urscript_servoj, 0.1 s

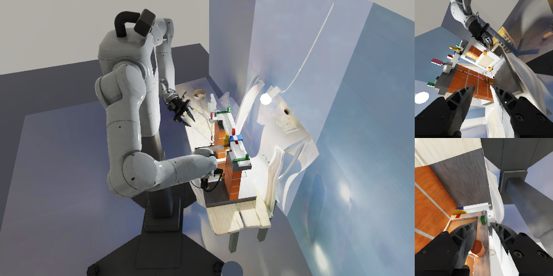R joints -62 -24 16 -108 -163 -19 -35, 262 -137 122, 3 50 -86, -100 5 -1, 27. L joints 59 -11 28 -111 29 -2 49, 185 145 186, 61 -72 -33, -56 -10 -82, 32. Camera 272 -894 1058, -1 73 -69, 100 1 0
servoj([-1.0748, -0.4147, 0.2866, -1.8936, -2.8385, -0.3272, -0.6086]) # right
rq_move(168) # right
servoj([1.0213, -0.1991, 0.4959, -1.9346, 0.5014, -0.0394, 0.8565]) # left
rq_move(152) # left

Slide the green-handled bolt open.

servoj([-1.0798, -0.4518, 0.2759, -1.8579, -2.8536, -0.3241, -0.5944]) # right
rq_move(172) # right
rq_move(150) # left
